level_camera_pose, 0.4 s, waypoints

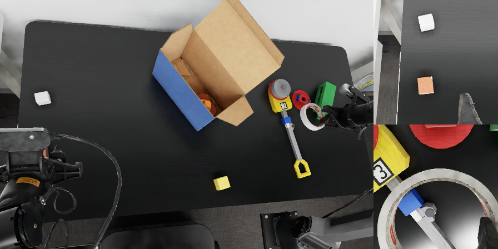R 668 751 240, -4 99 13, 92 9 -39, 11. L -131 581 80, -4 82 56, 100 0 7, 38. Camera 850, 24 94 25, 97 -25 0
R667688310496599513592509461011 L467645270496582556600500507038

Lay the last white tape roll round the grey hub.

R657683335502597526597505476000 L467645270496583556600500507038
